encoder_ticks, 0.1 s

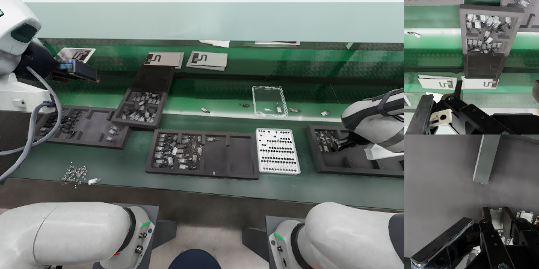R joints -33 13 0 -147 4 159 -51, 372 -547 19, 0 3 -100, -25 97 3, 21. L joints 4 -64 7 -159 1 127 9, 350 366 400, 51 -1 -86, 0 100 -2, 88. Camera 43 10 704, 47 7 -88, 8 -100 -3
1671,2193,2049,374,2097,3861,1466,21,2098,1323,2129,236,2056,3488,2151,88

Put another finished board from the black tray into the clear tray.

1676,2123,2047,370,2092,3787,1477,0,2098,1323,2129,236,2056,3488,2151,88
